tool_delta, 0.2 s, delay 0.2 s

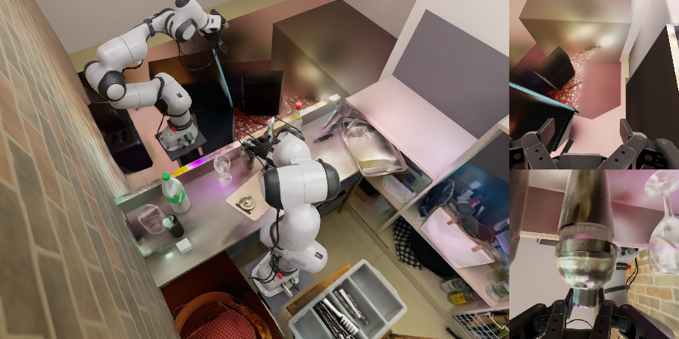R -34 1145 846, -67 34 66, -70 1 -71, 36. L -164 952 1317, 39 87 31, 59 2 -81, 90. Camera 1368, 0 86 52, 100 0 0

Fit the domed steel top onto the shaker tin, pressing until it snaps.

R503497505499499499464 L500500500
